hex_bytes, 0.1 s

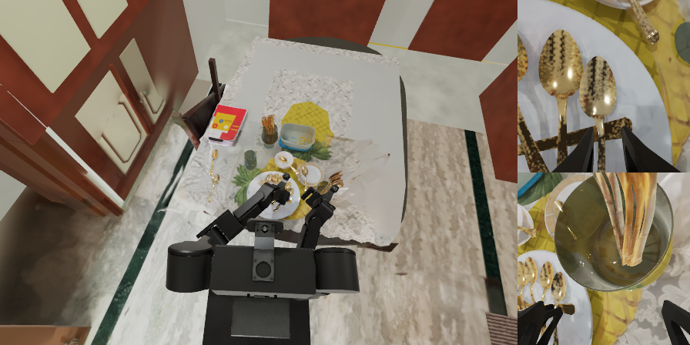R 271 1129 496, 5 80 60, 76 36 -55, 99. L 144 1216 544, 50 84 19, 74 -31 -60, 24. Camera 1248, 1 87 49, 100 -1 0

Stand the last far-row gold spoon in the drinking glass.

80080080080080080002681E8177A8800800800C15
